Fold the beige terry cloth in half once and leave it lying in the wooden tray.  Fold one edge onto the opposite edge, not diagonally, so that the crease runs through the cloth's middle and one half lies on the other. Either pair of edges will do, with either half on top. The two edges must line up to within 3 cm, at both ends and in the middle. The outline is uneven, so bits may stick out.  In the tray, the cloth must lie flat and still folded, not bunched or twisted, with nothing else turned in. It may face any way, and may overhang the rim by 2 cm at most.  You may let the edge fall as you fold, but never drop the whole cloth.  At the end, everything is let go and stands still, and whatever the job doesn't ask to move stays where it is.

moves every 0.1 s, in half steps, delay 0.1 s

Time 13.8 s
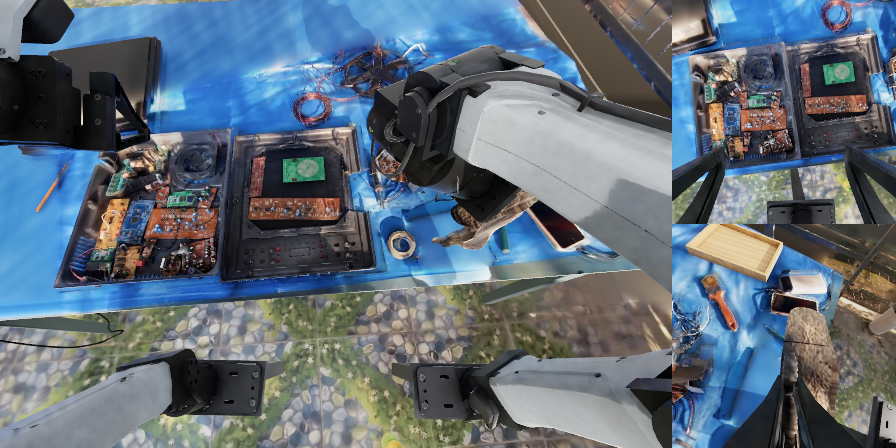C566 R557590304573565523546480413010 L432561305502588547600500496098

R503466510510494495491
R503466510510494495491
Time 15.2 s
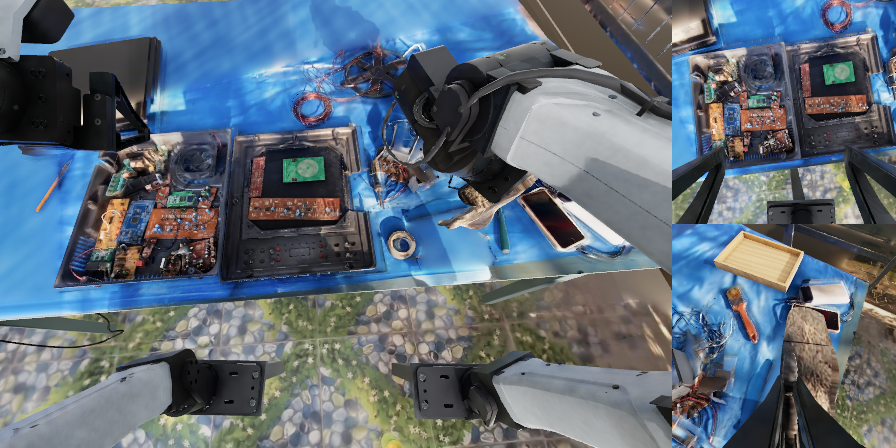C566 R561589314567565535555489417010 L432561305502588547600500496098

R564480544480456484491
R560484545478454484491
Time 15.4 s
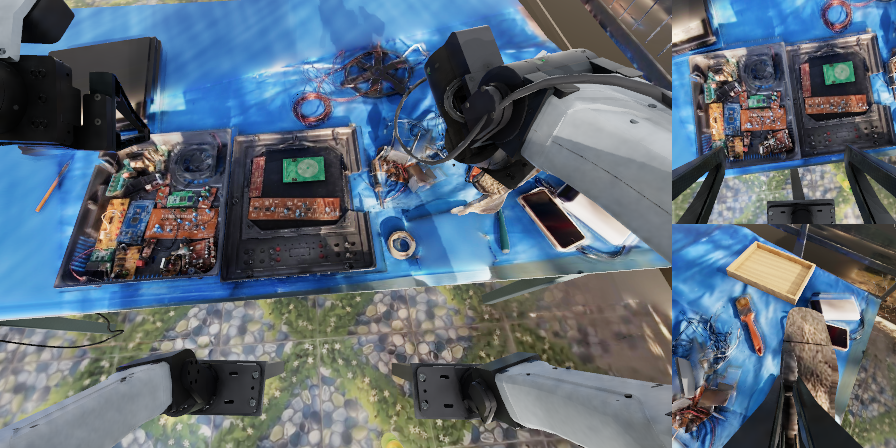C566 R567588319565564541561488422010 L432561305502588547600500496098

R557486549481454488491
R553486549481454490491
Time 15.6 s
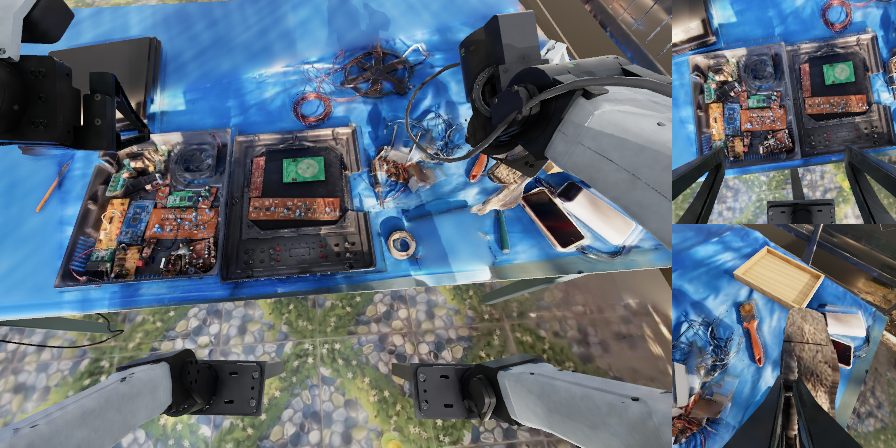C566 R572588324562564545568485428010 L432561305502588547600500496098

R551486552483454489491
R549490558485452491491
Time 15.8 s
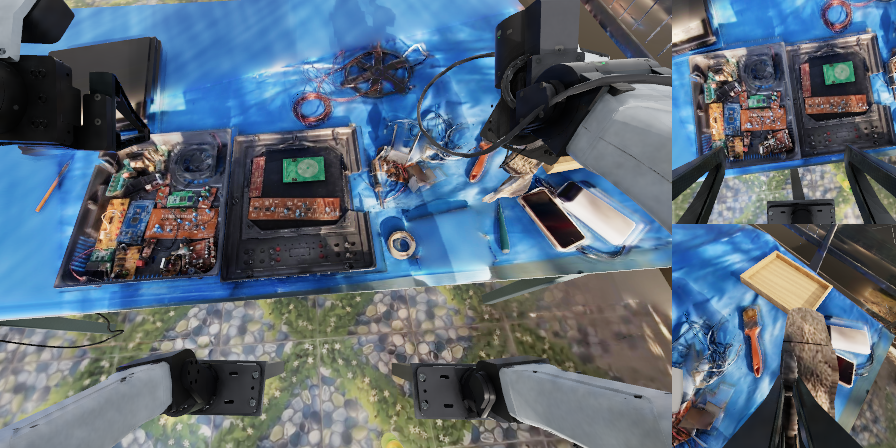C566 R577587329559564549574482435010 L432561305502588547600500496098

R546494560485454493491
R544494566488454495491
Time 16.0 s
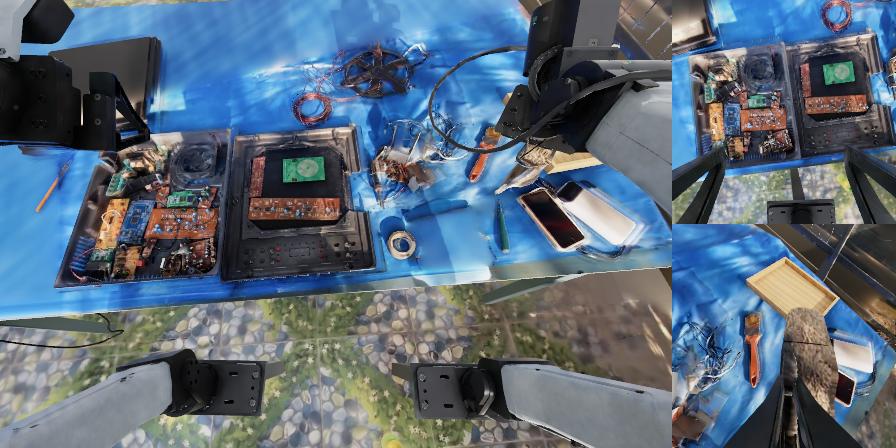C566 R582588332555565552579479443009 L432561305502588547600500496098

R543480576494452497491
R541468579500454496491
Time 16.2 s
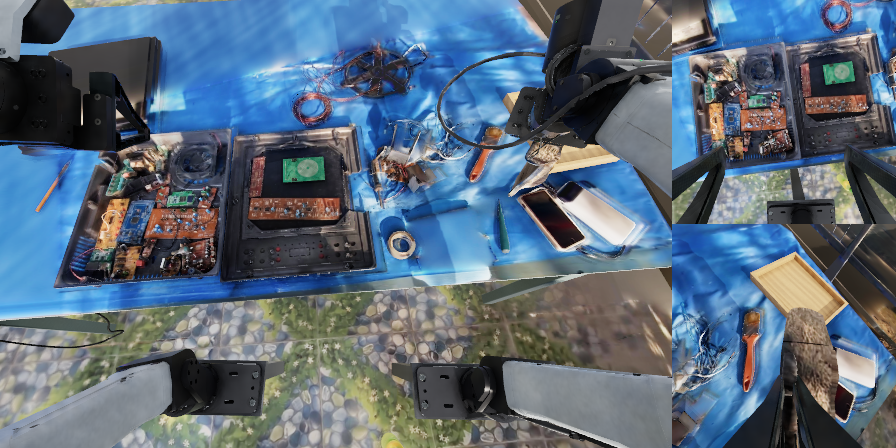C566 R587590337550568554584477452009 L432561305502588547600500496098

R541468579500454496491
R543470580500452496491
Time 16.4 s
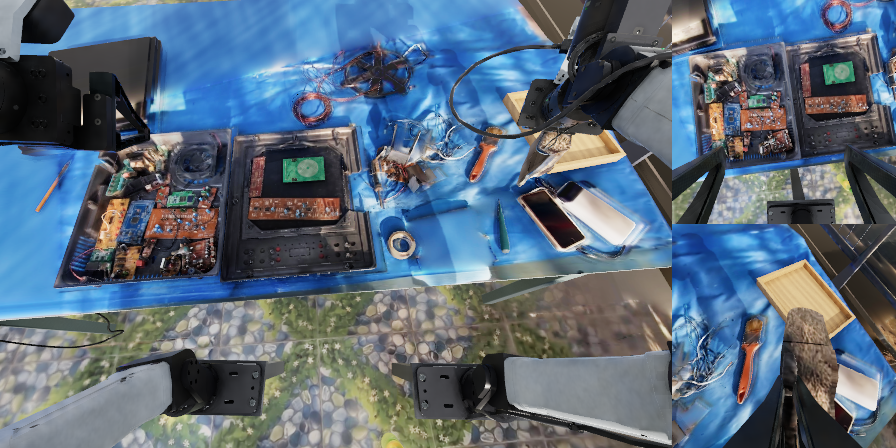C566 R591590342544569557589476460009 L432561305502588547600500496098

R543468578502454496492
R545466578504454496492
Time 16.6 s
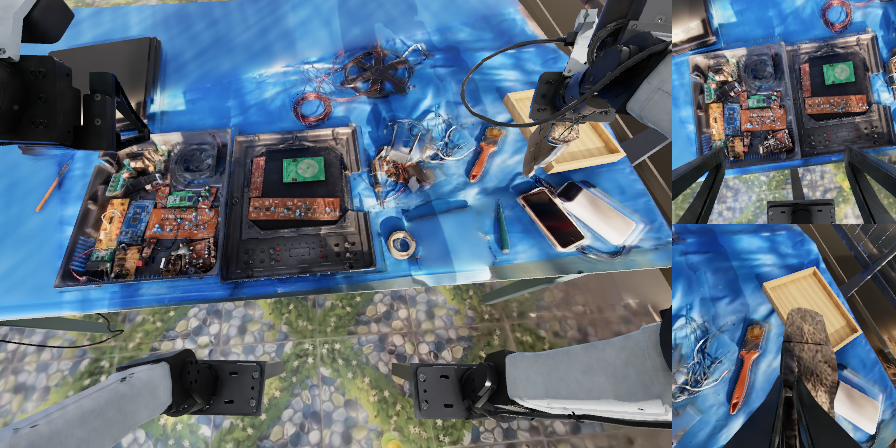C566 R596591347538571559592476469009 L432561305502588547600500496098

R543464580504454496492
R543468576504456496492
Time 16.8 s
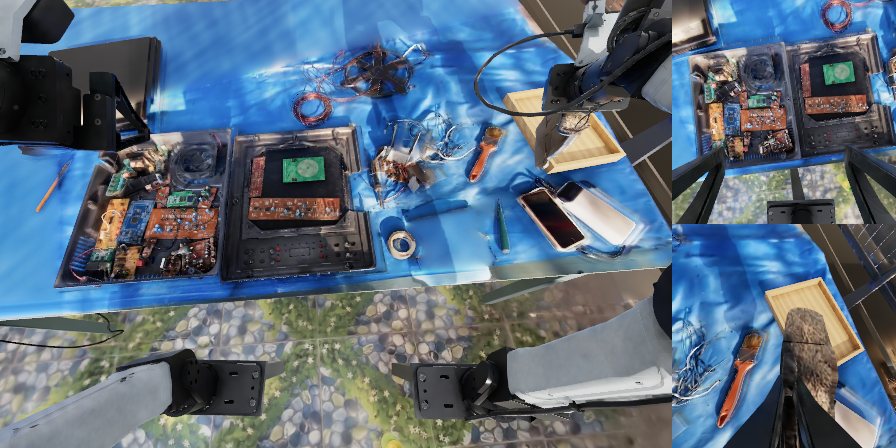C566 R600591353533571562594475478009 L432561305502588547600500496098

R543478572504456496492
R544484570504456498492
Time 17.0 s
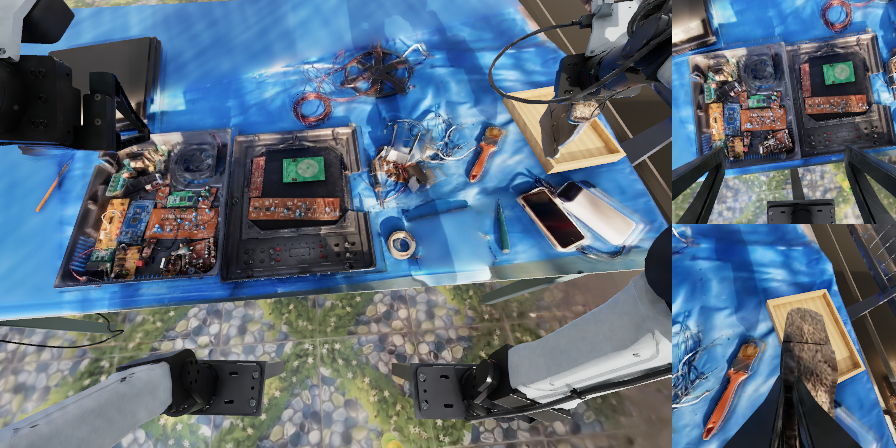C566 R605591359527572564596475487009 L432561305502588547600500496098

R540484561504462498492
R539502553506468497492
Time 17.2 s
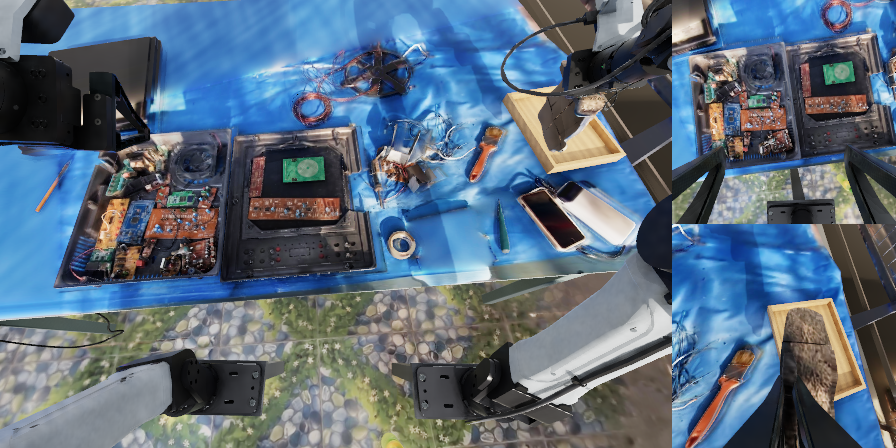C566 R609592364521573565597476496009 L432561305502588547600500496098

R536516545508474495492
R533520535508478495492
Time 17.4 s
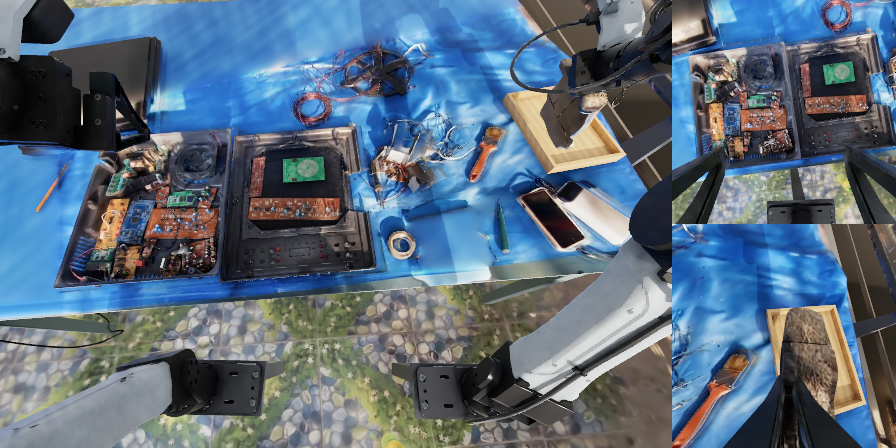C566 R612595367516573566597476503009 L432561305502588547600500496098

R537526533508482497492
R543526534510484497492
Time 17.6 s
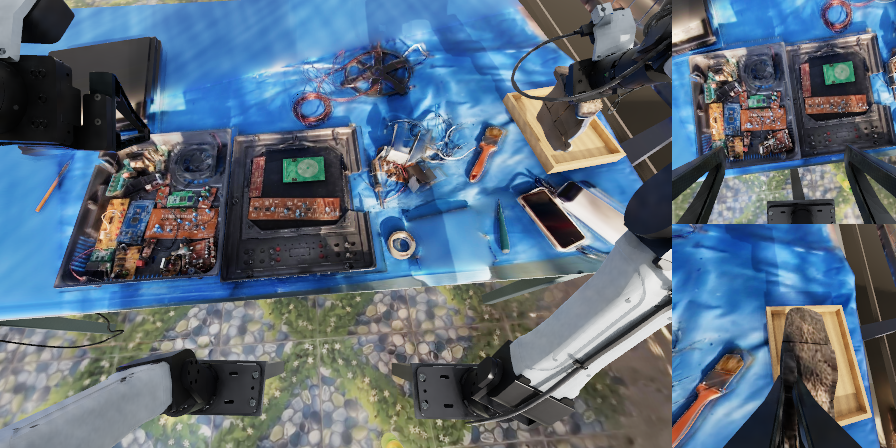C566 R615601369513574566597477507009 L432561305502588547600500496098

R539518533510488495492
R545524528510490495492
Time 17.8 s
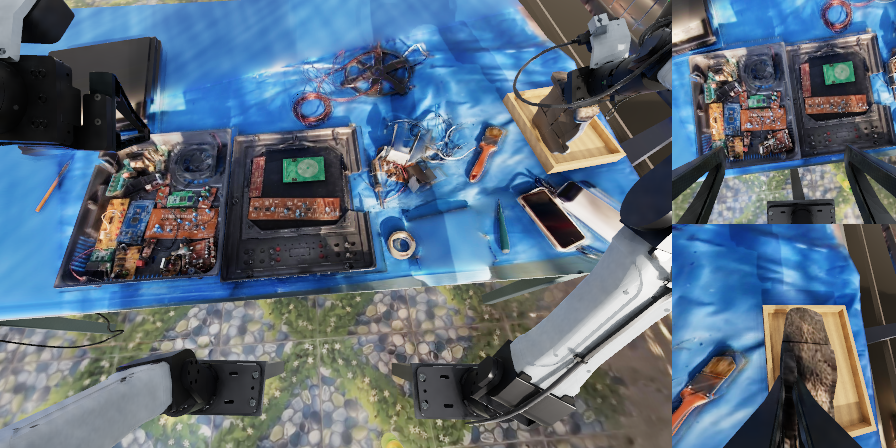C566 R618605371511574567597477510009 L432561305502588547600500496098

R547524526510492495492
R538512521510494497492
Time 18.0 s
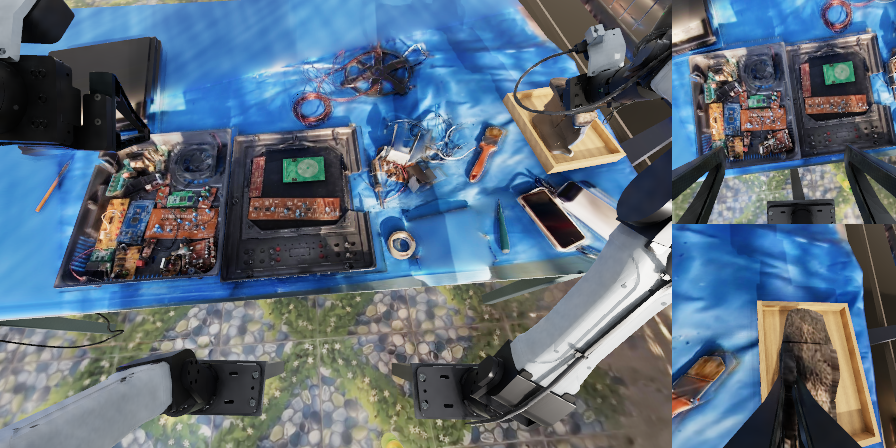C566 R621610373510574567597477511009 L432561305502588547600500496098

R540506517508494497492
R540496520508494497492
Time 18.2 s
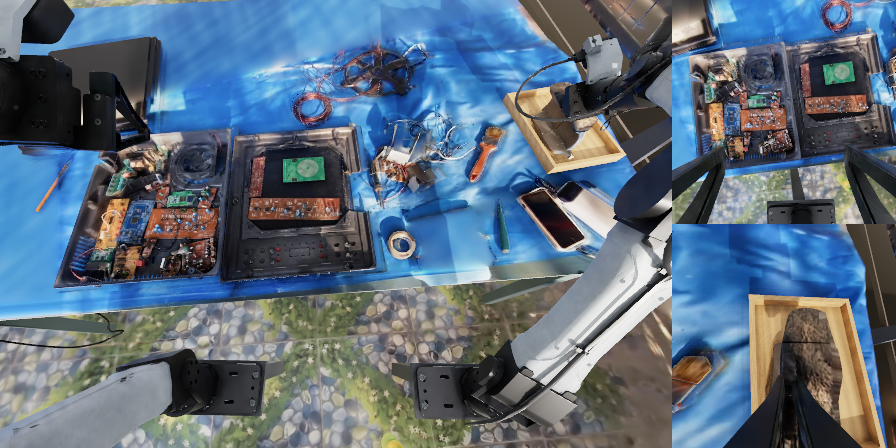C566 R624614373510574567597477511009 L432561305502588547600500496098

R542496520508496495492
R531496513506496497492
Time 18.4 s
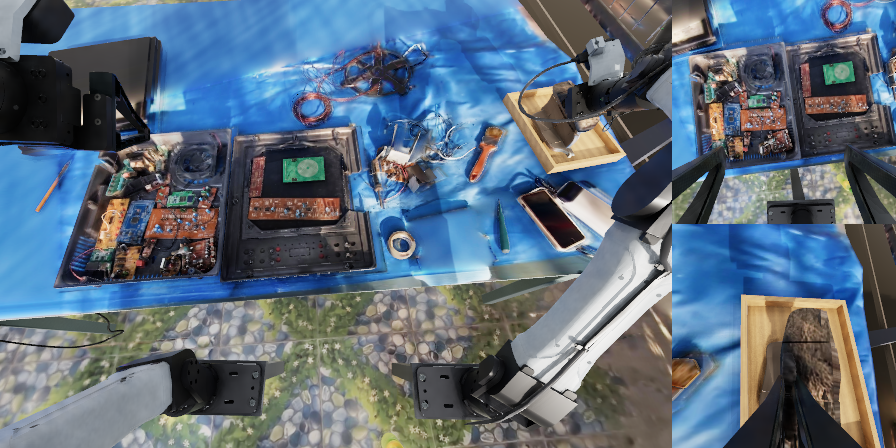C566 R627615374510573568596476511009 L432561305502588547600500496098

R525494510506496497492
R523494510506496499492
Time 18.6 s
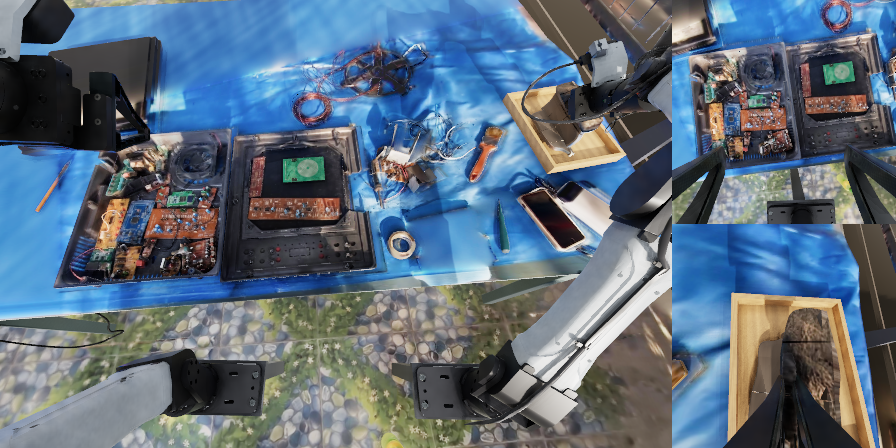C566 R629616375510572568596476511009 L432561305502588547600500496098

R523496510504496500492
R523496510
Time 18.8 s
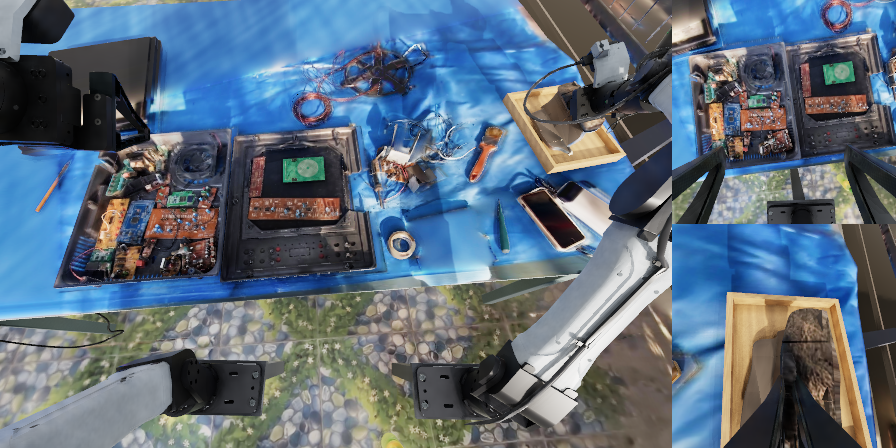C566 R630616375510572569596475511009 L432561305502588547600500496098

R521496510
R521490510506496497492
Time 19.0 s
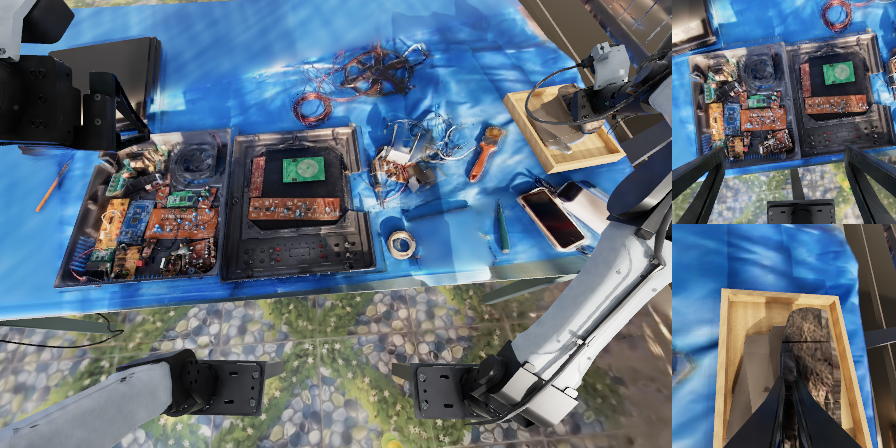C566 R632618375510573568596476512009 L432561305502588547600500496098

R523488510506496497492
R519484508506496497492
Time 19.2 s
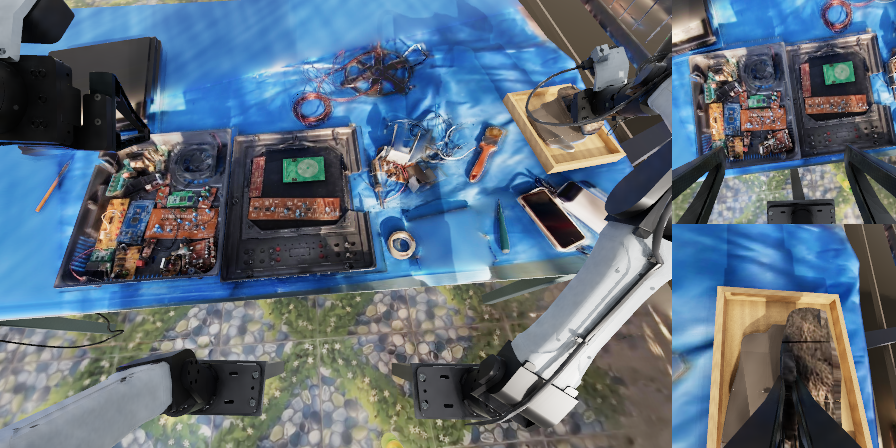C566 R633619376510573568596476512009 L432561305502588547600500496098

R513482507506498499492
R509480507506498499492
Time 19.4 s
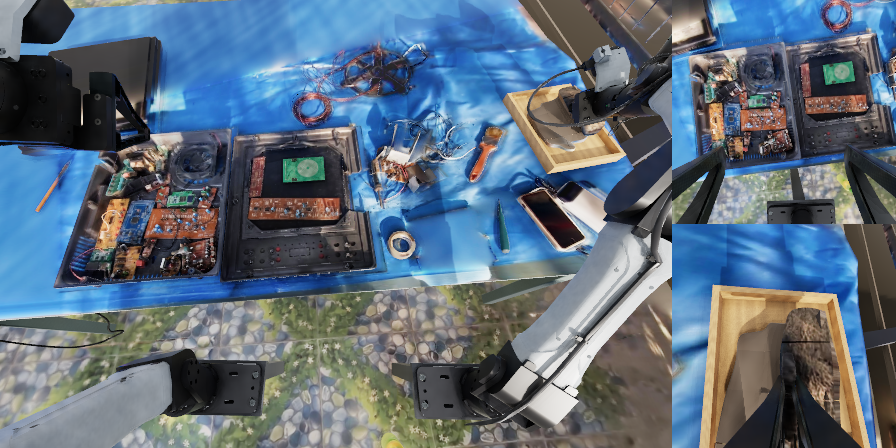C566 R634619376510573568596476512009 L432561305502588547600500496098

R507480507506498499492
R507480507506498499492
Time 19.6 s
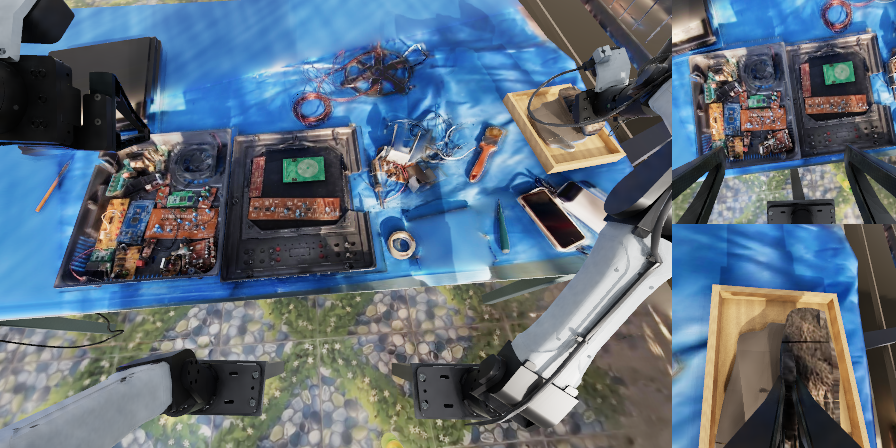C566 R634619376510572568596476512009 L432561305502588547600500496098

R509480507506498499492
R509480507506498497492
R509480507506498497492
R509480505
R509480505
R509480505
R509480505
R509480505
R492484503503500510492
R476488498502504522492
R463490495503508532492
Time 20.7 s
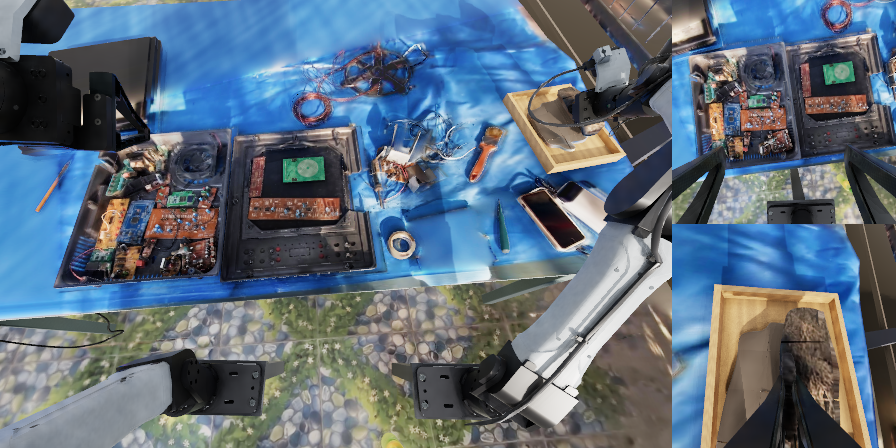C566 R633619376508573568597478512009 L432561305502588547600500496098

R457492496503510536492
R463492493501508530492
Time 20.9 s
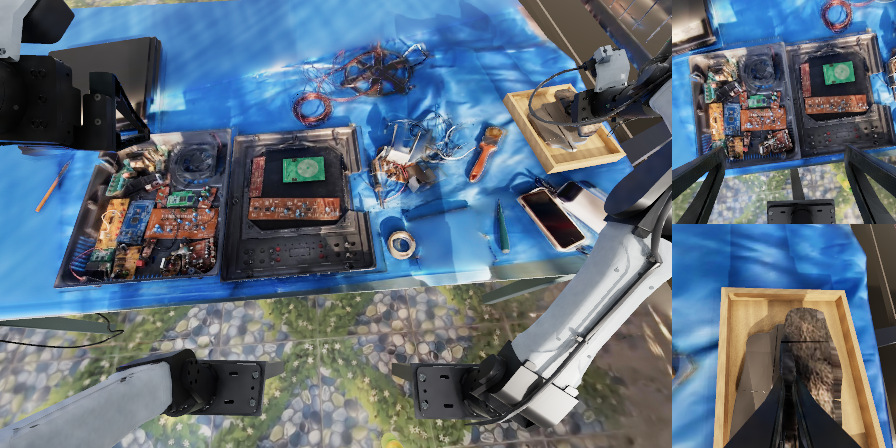C566 R631620375505574568598484510009 L432561305502588547600500496098

R467488495503506528492
R472484497505506528492
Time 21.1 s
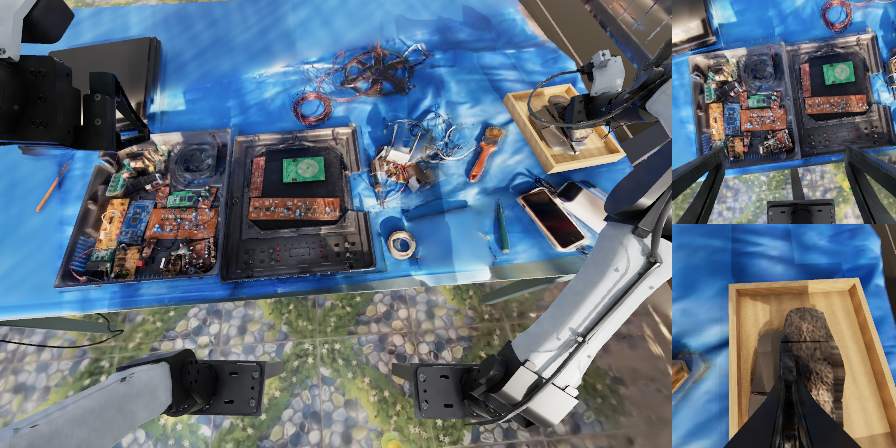C566 R629622374501575567599492508009 L432561305502588547600500496098

R472488497503504528492
R476484498504502520492
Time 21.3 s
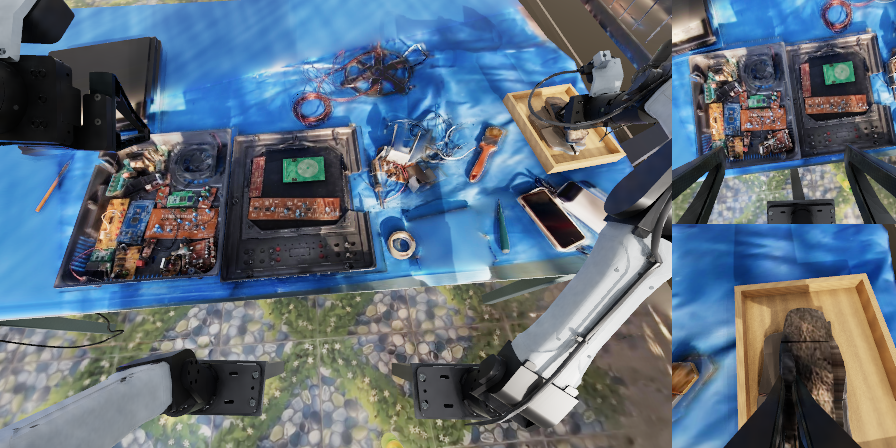C566 R627623374497574567600498507009 L432561305502588547600500496098

R480486500504502518492
R482492500504502518492
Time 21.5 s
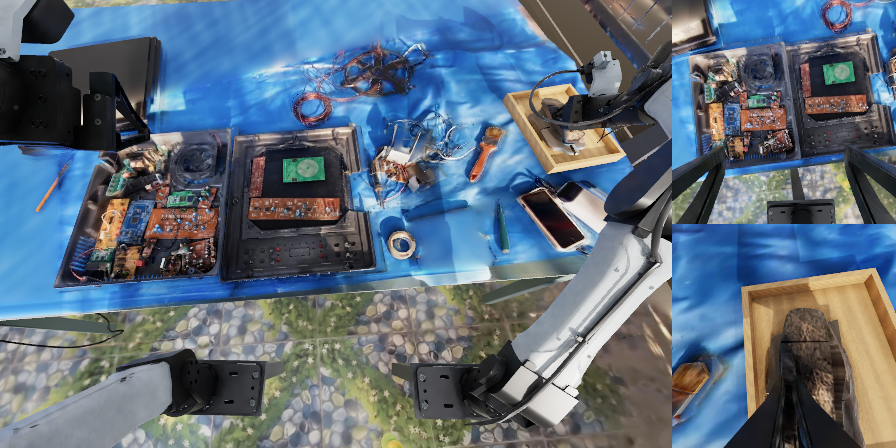C566 R626623374494574567600502506009 L432561305502588547600500496098

R482496500502502520492
R480502498502502522492
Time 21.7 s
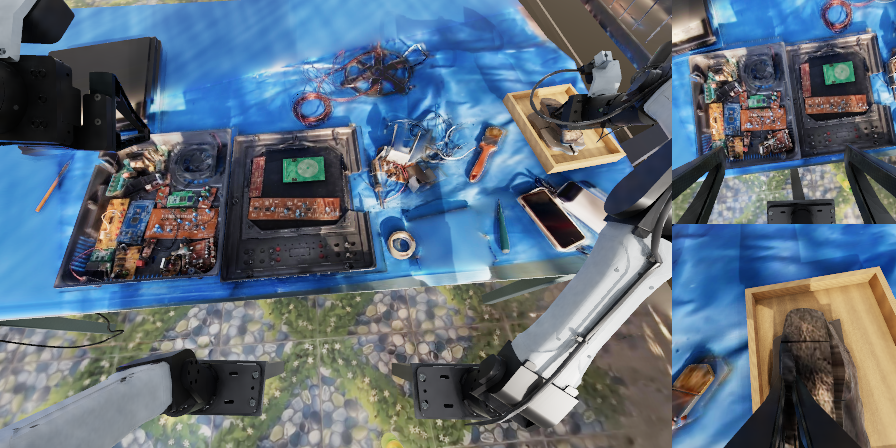C566 R625623374492574567600505506009 L432561305502588547600500496098

R484504497500502518492
R488504497499502514492
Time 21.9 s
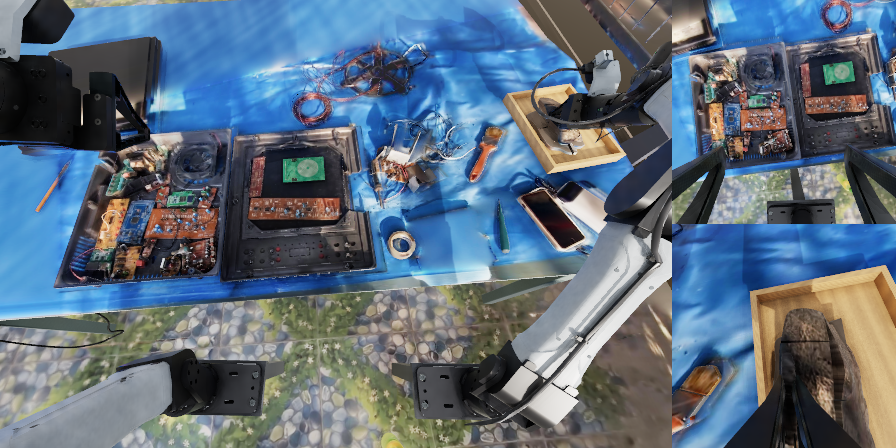C566 R624623374490573568599509506009 L432561305502588547600500496098

R492506497499502510492
R494506497499500508492
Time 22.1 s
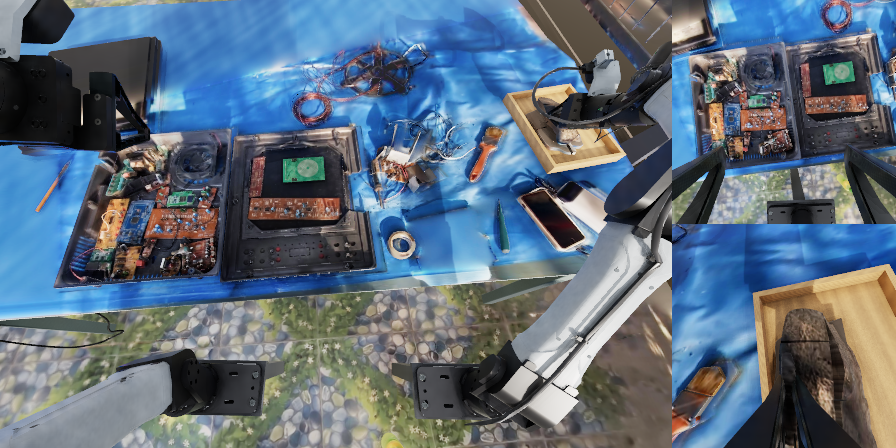C566 R623623374489573568599511505009 L432561305502588547600500496098

R494506497499500508492
R496506496499500508492
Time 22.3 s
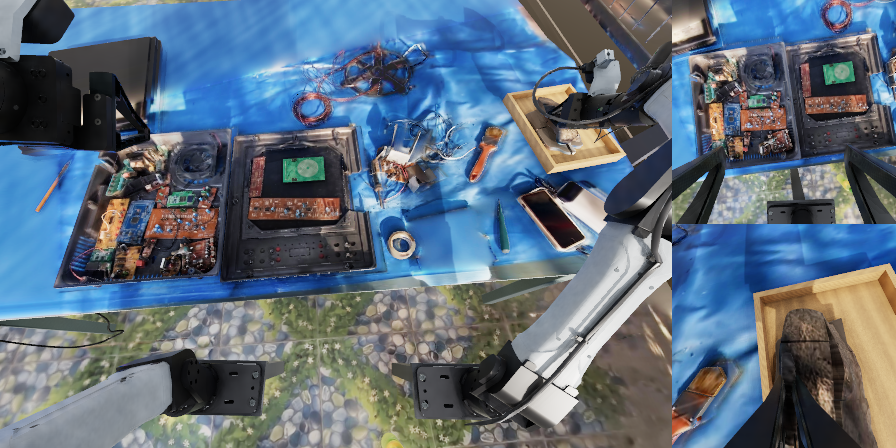C566 R623623374488573568599511505009 L432561305502588547600500496098

R496506496499500506492
R498506496499500506492
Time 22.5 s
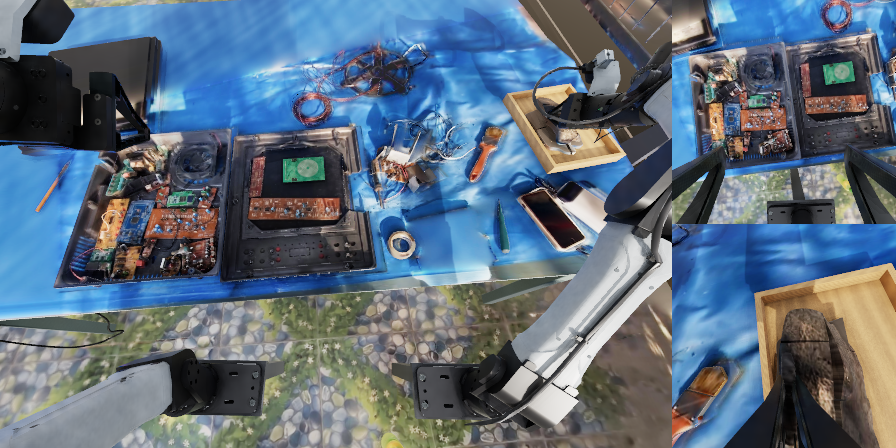C566 R623623374488572568599512505009 L432561305502588547600500496098

R498506496499502506492
R498506498
R498506496
R498506496
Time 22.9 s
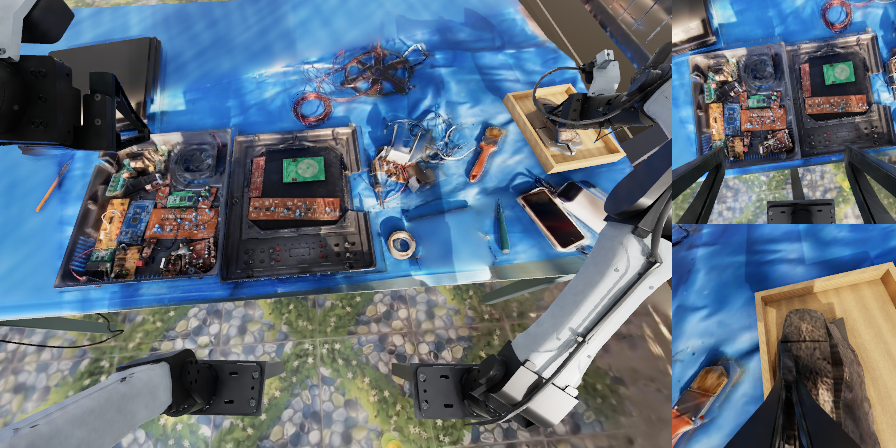C566 R623623374488573568599512505009 L432561305502588547600500496098

R498506496
R498506496
R498506496
R498504498
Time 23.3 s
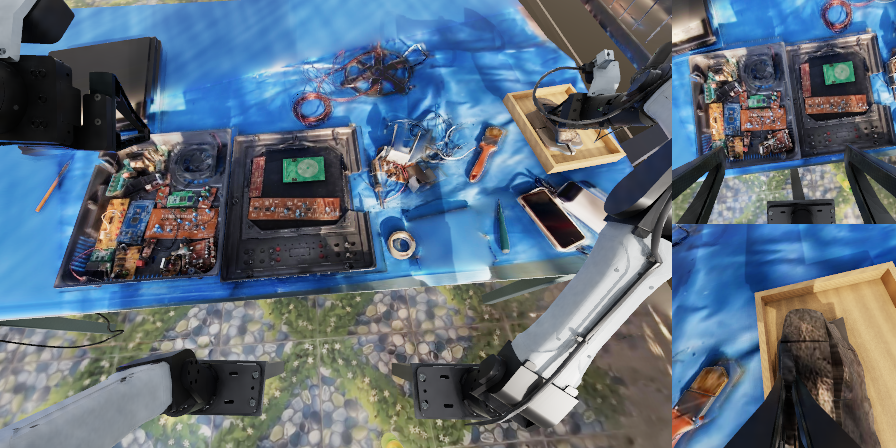C566 R623623374487572568599513505009 L432561305502588547600500496098

R498506498
R500506498
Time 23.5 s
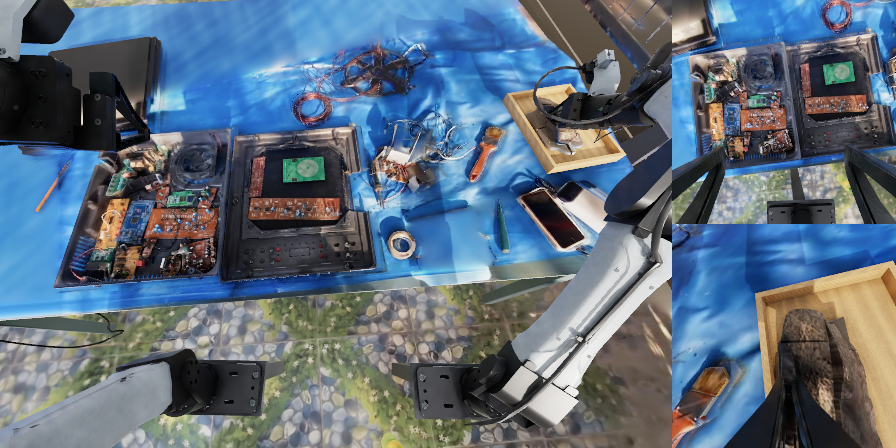C566 R623623374487572568599513505009 L432561305502588547600500496098

R500504498
R500504498
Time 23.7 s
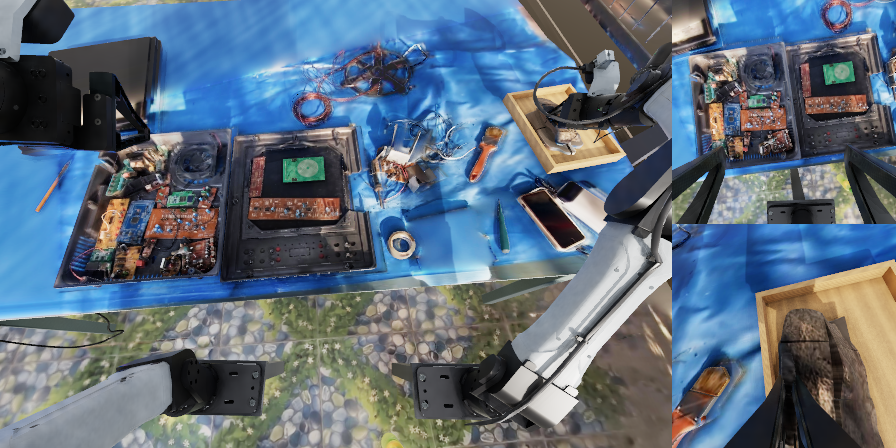C566 R623623374487572568599514505009 L432561305502588547600500496098

R500504498
R500504498500500502517
R500504498500500500517
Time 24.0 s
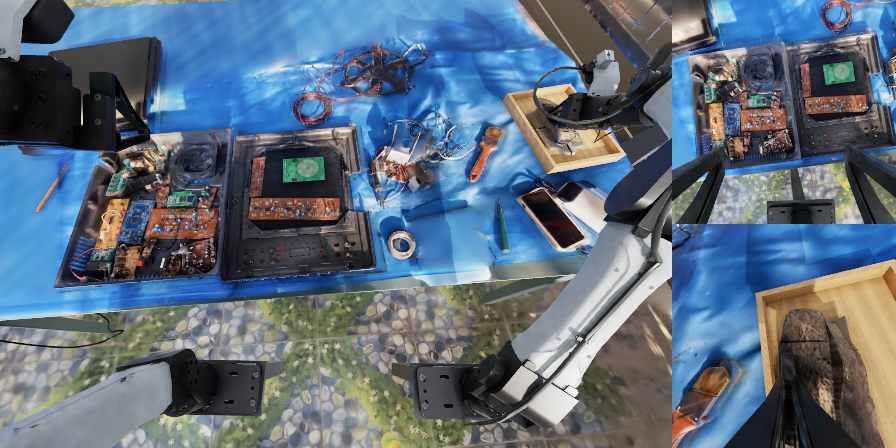C566 R622623374487572568599514505010 L432561305502588547600500496098

R500504498500500500512
hold
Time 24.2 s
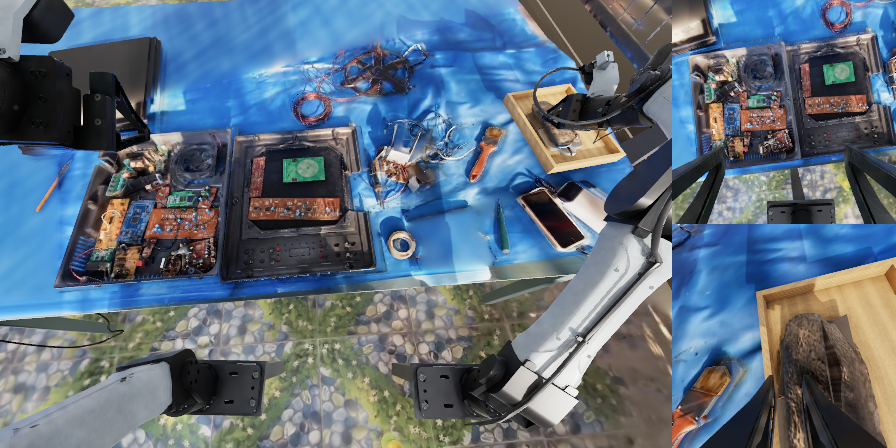C566 R622623374486573567599515505024 L432561305502588547600500496098

hold
hold
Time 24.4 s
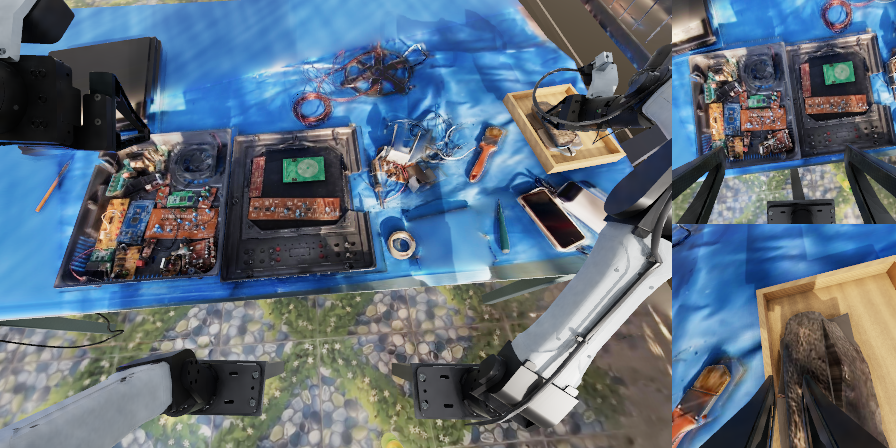C566 R622624374486573567599515505024 L432561305502588547600500496098

R499452490505500493500
R496406480511498489500
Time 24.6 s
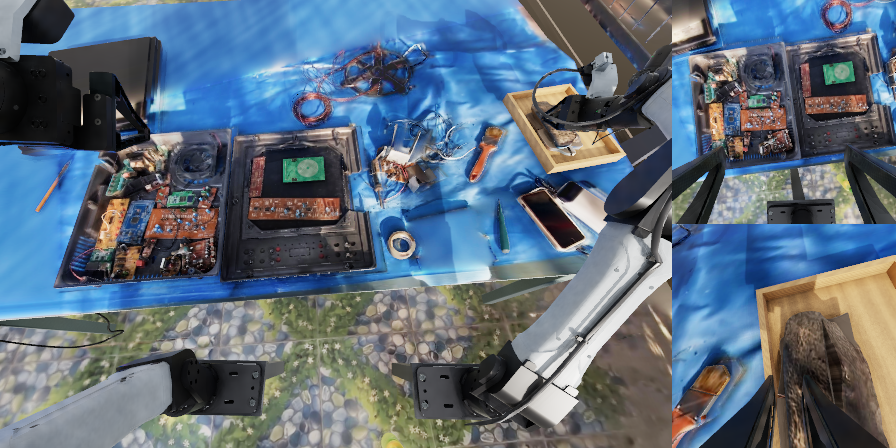C566 R622624374486573567599515505024 L432561305502588547600500496098

R512370455510502479527
R535338439509506471527
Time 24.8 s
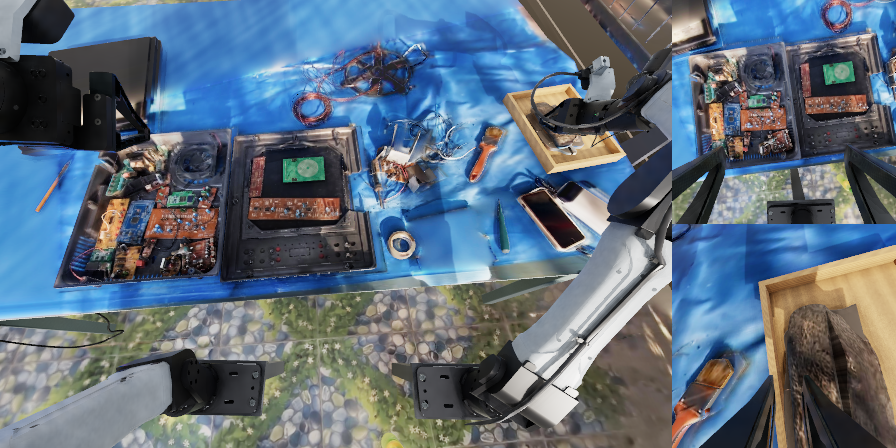C566 R621623371486573566599515504031 L432561305502588547600500496098

R536364451510506473540
R545380440503508470528
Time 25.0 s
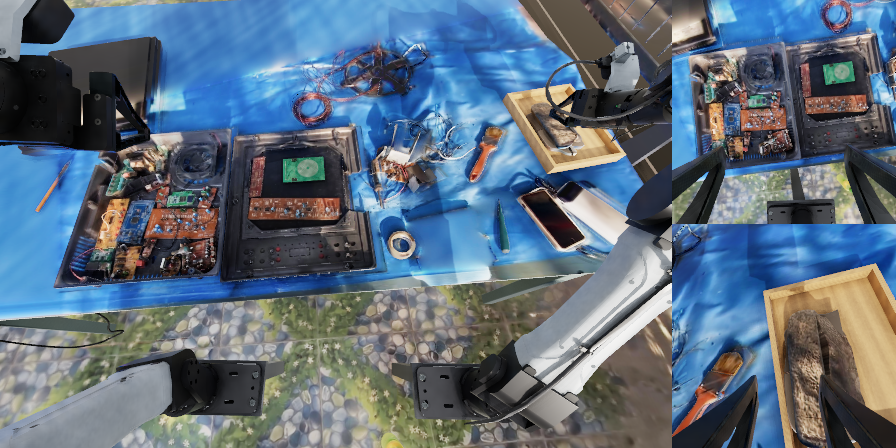C566 R623612367490572569599511503057 L432561305502588547600500496098

R545402424495510470514
R535426439494508474500
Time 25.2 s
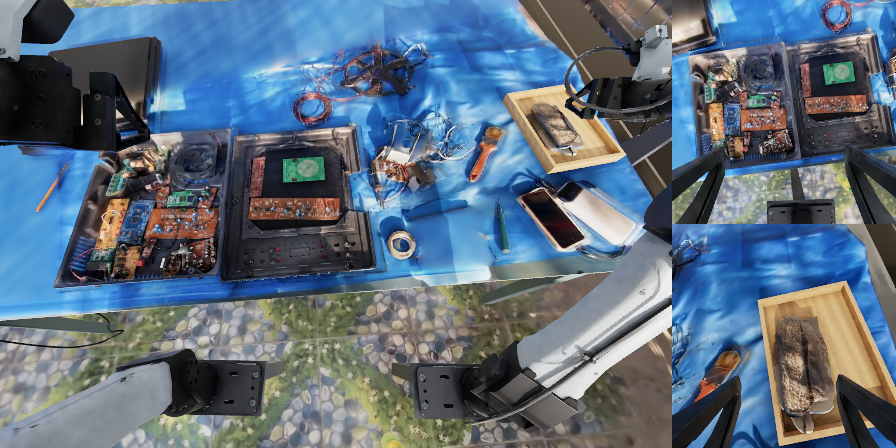C566 R626605362495572569600506501078 L432561305502588547600500496098

R527432465500504476500
R509450485502500482500
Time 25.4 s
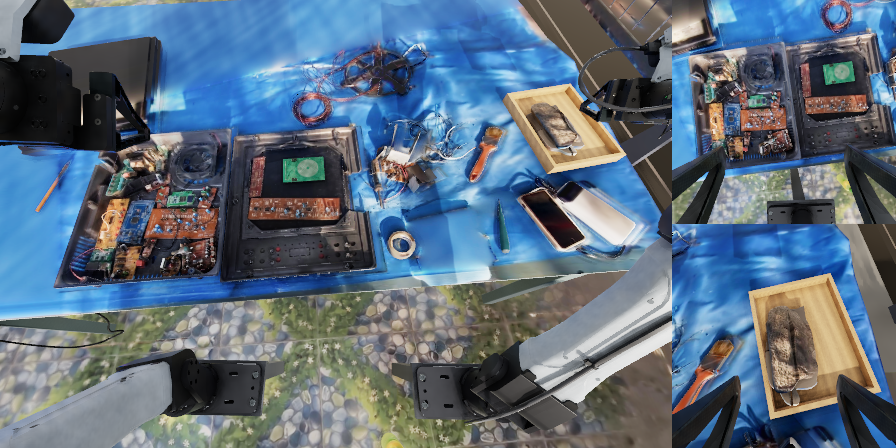C566 R630602358500574568600502498078 L432561305502588547600500496098

R501466492501498488500
R499466492501498490500
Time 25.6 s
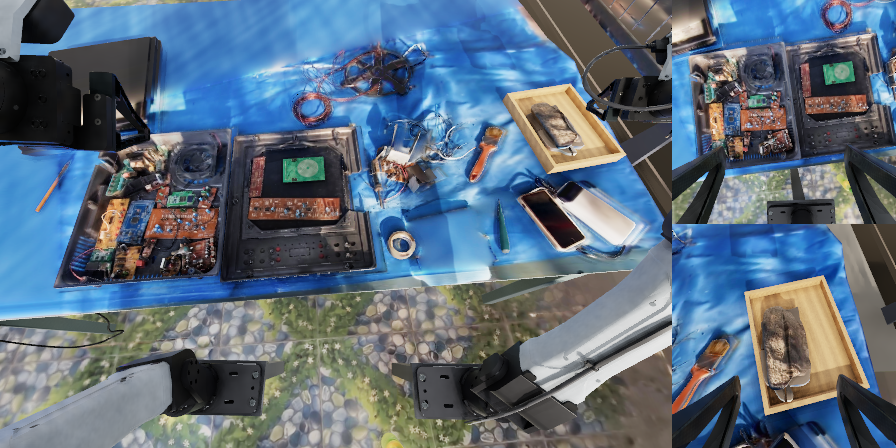C566 R631601357502574567600500497078 L432561305502588547600500496098

R497462494503498490500
R498462496503498490500
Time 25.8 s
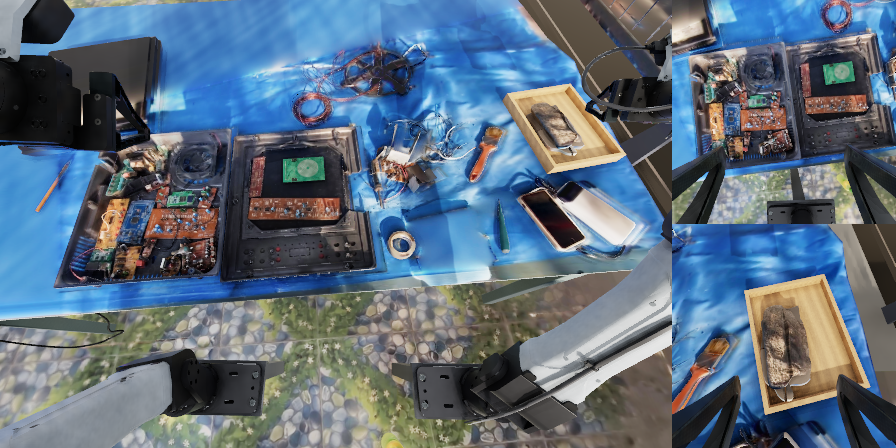C566 R630601357502574567600500498078 L432561305502588547600500496098

R498462496503498490500
R498462496503498490500
R498462496503500490500
R498462496503500490500
R500464496503500492500
